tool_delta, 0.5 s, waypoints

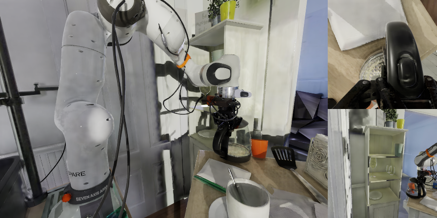R 277 246 592, -3 100 0, -49 -1 87, 38. Camera 391, -1 19 98, 100 6 0

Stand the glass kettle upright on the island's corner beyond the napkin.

R502502503499499500463
